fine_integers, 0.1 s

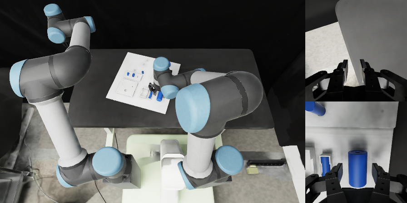R 414 22 42, 0 1 -100, -28 -96 0, 49. L 690 553 135, 1 1 -100, -30 -95 -1, 21. Camera -144 47 1025, 46 2 -89, -1 -100 -2
41449,2199,4176,-31039,4477,56,4855,68979,55281,13496,-30961,4833,-81,2061

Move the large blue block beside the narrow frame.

41334,2199,4043,-31050,4479,111,4470,68955,55285,13466,-30950,4834,-79,2061
